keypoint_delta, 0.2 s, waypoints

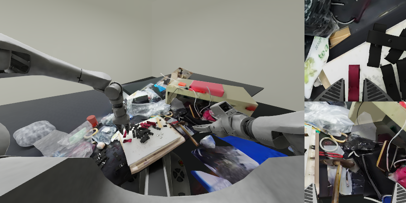R 295 351 361, -1 64 77, 88 -36 31, 119. L -197 508 420, 0 100 1, 100 0 4, 29. Base. Camera 573, 0 51 86, 100 0 0

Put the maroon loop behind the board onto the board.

R500500500500499500500500500 L500500500504501500495501499 B500500500
